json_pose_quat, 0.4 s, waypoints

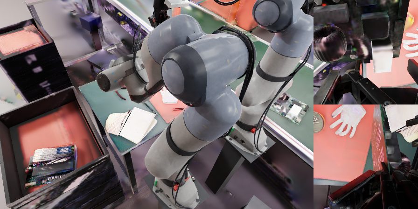R 524 -55 387, -8 24 -97, -20 95 25, 4. L 455 65 264, 43 -77 -47, -69 5 -72, 76. Camera -248 475 940, 53 -37 -76, -56 -83 0
{"right": {"position": [0.524, -0.055, 0.387], "rotation": [0.025, 0.106, -0.986, -0.126], "gripper": 0.004}, "left": {"position": [0.455, 0.065, 0.264], "rotation": [0.027, 0.457, -0.724, 0.516], "gripper": 0.076}}

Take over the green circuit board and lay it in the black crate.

{"right": {"position": [0.523, -0.055, 0.386], "rotation": [0.022, 0.105, -0.986, -0.125], "gripper": 0.000}, "left": {"rotation": [0.027, 0.458, -0.723, 0.516], "gripper": 0.075}}
